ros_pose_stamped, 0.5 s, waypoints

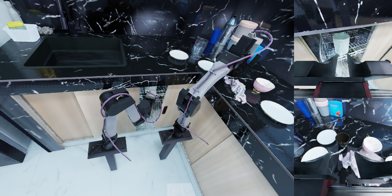R 136 -522 112, 41 -89 -21, -91 -42 1, 86. L 249 -79 -187, 91 -38 16, -39 -92 -1, 33. Camera -331 150 416, 65 -24 -72, -22 -97 11
right_pose: {position: {x: 0.1365, y: -0.5223, z: 0.1121}, orientation: {x: 0.656, y: -0.416, z: 0.530, w: 0.340}}
right_gripper: {position: 0.0861}
left_pose: {position: {x: 0.2487, y: -0.0787, z: -0.1867}, orientation: {x: 0.634, y: -0.132, z: 0.748, w: 0.146}}
left_gripper: {position: 0.0334}

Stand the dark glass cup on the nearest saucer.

right_pose: {position: {x: 0.1698, y: -0.5880, z: 0.0626}, orientation: {x: 0.652, y: -0.416, z: 0.534, w: 0.341}}
right_gripper: {position: 0.0866}
left_pose: {position: {x: 0.2488, y: -0.0786, z: -0.1866}, orientation: {x: 0.634, y: -0.132, z: 0.748, w: 0.146}}
left_gripper: {position: 0.0342}
